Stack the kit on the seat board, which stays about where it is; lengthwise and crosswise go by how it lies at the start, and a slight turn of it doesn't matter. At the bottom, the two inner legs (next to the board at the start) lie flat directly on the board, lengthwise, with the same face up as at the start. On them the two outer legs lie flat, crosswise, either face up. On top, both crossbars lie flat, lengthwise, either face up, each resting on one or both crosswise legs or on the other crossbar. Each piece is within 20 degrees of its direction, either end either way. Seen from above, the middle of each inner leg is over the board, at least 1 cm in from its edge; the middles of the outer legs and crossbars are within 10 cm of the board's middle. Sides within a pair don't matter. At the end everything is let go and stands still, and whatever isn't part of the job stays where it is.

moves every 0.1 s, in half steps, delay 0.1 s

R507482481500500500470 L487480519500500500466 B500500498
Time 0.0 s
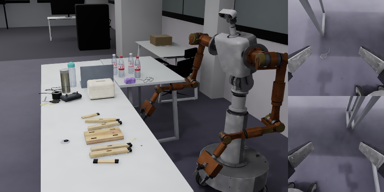C520 R493754821447583481466500594084e611688866 L579758615443580483468498595084e701687651 E500538

R505456466500500500470 L468456544503500499466
R513430439499498497487 L451430570503502497485
R518414424499498496500 L440412583502502494500e442508503
R522410417502498494500 L437408591503502492500e426508494
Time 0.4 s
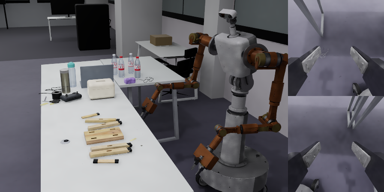C520 R497744812449584482465499594056e611689860 L573747625446582484469499595052e695688654 E500538

R522406412502496494500 L434404587503504492500
R520404410500496494500 L434402589503504491500
R520404410500496494500 L433400591503504492500e387498504
R520404410501496496500 L433400591504502493500e383490496
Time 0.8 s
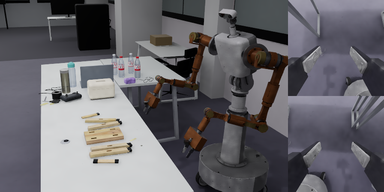C520 R503726794455588482462499593055e606688846 L560728642452586485471500596051e676689655 E500538

R522404410501496496500 L434402587503504492500
R522404410500496494500e437480436 L433398591503504492500
R522404410500496494500e428474437 L434398594503504492500e366462515
R518406415501496496500 L435400590503504492500e369454506
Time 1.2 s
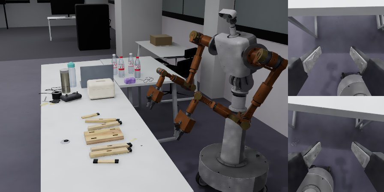C520 R510707774461590483459500591055e597685830 L548708660457589487473501596051e652685658 E500538

R518410417501498496500 L438404582502502494500
R513434437 L452426566
R508454458e455482483 L468448550e436464495
R502478482e465492505 L485474526e462480481
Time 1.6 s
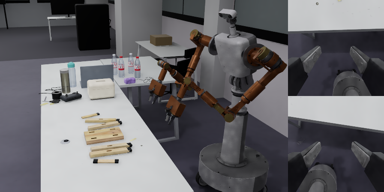C520 R514691760463591483457500591055e588679817 L537691674460591489474501597051e631677662 E500538

R492490497 L493488508
R496496501 L498496506
R494496500 L497498508
R494496500 L497498508
R496496501 L501498504
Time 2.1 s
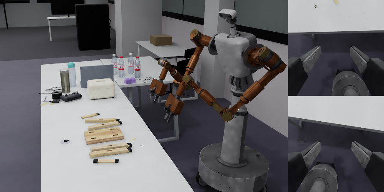C520 R515689758463591483457500590055e585678817 L536690676460591489474500597051e627675659 E500538

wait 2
B505501500
B509502500
B514503500
B517505500
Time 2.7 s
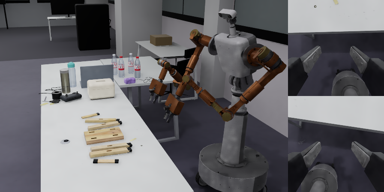C520 R514689758463591483457500590055e584678817 L535690676460591489474500597051e627675659 E500538

B518505500
B518506500
B519505500
B519505500
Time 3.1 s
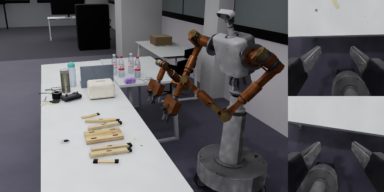C520 R510689755463591483457500590055e580678815 L531690674460591489474500597051e623675657 E500538

B519505500
B519505500
B518506500
B518506500
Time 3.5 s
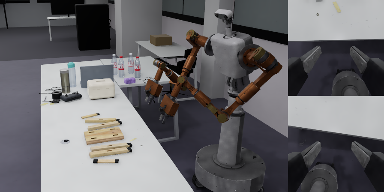C520 R505689753463591483457500590055e576678812 L527690671460591489474500597051e618675654 E500538

B518506500
B518505500
B519505500
B519505500
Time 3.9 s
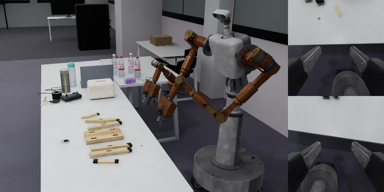C520 R502689750463591483457500590055e572678809 L523690668460591489474500597051e615675651 E500538

B519505500
B518506500
B518506500
B518506500
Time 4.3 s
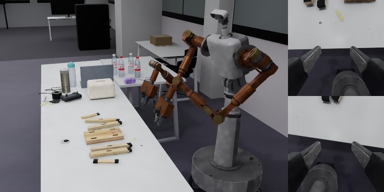C520 R497689747463591483457500590055e568678806 L519690665460591489474500597051e610675649 E500538

B518505500
B519505500
B519505500
B519505500
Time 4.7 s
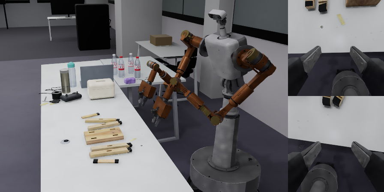C520 R493689744463591483457500590055e564678804 L515690663460591489474500597051e606675646 E500538

B519506500
B518506500
B518506500
B518505500
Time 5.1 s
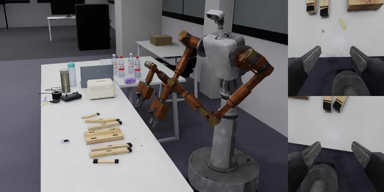C520 R489689742463591483457500590055e560678801 L511690660460591489474500597051e602675643 E500538

B518505500
B518505500
B518505500
B519506500
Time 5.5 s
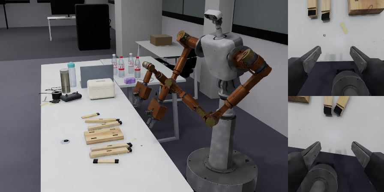C520 R485689739463591483457500590055e556678798 L507690657460591489474500597051e598675640 E500538

B519506500
B519506500
B519505500
B518505500
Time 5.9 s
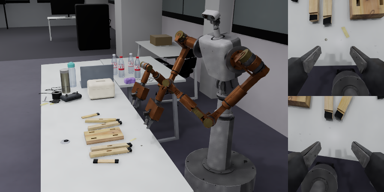C520 R481689736463591483457500590055e552678796 L503690655460591489474500597051e594675638 E500538

B518505500
B518505500
B518505500
B518506500
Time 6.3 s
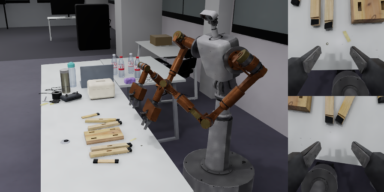C520 R477689734463591483457500590055e547678793 L499690652460591489474500597051e590675635 E500538

B519506500
B519506500
B519505500
B519505500
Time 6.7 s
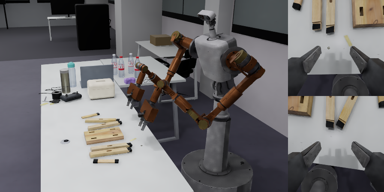C520 R473689731463591483457500590055e543678790 L495690649460591489474500597051e586675632 E500538

B518505500
B518505500
B518506500
B518506500
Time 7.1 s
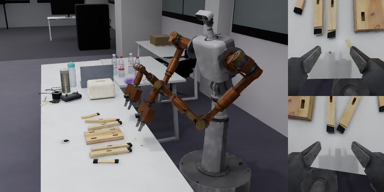C520 R469689728463591483457500590055e539678788 L490690647460591489474500597051e582675630 E500538

B518506500
B519505500
B519505500
B519505500
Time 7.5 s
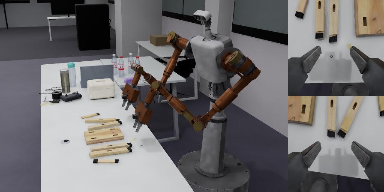C520 R465689725463591483457500590055e535678785 L486690644460591489474500597051e578675627 E500538

B519505500
B518506500
B518506500
B518506500
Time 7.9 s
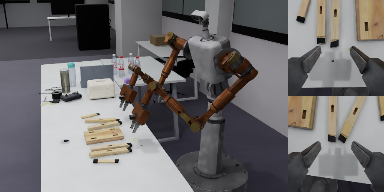C520 R461689723463591483457500590055e531678782 L482690641460591489474500597051e574675624 E500538

B518505500
B518505500
B518505500
B518505500
